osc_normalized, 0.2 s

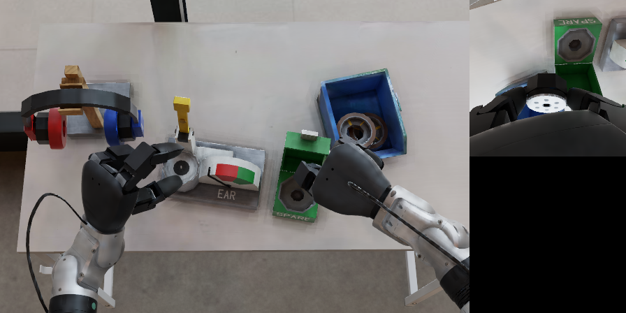R 334 -151 119, 37 -7 -93, 25 97 3, 41, tips -26 61 129, -28 112 127, -56 47 56. L 331 72 184, 47 -85 -26, 37 -8 93, 54, tips 14 46 127, 13 109 132, 44 34 51. Camera 39 1 1029, 34 -1 -94, -3 -100 0

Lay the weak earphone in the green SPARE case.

[-0.006, -0.033, -0.014, -0.043, -0.057, 0.040, 0.50, 0.000, 0.000, 0.000, 0.000, 0.000, 0.000, 0.000, 0.000, 0.000, 0.000, 0.000, 0.000, 0.000, 0.000, 0.000, -0.25, 0.000, 0.000, 0.000, 0.000, 0.000, 0.000, 0.000, 0.000, 0.000]
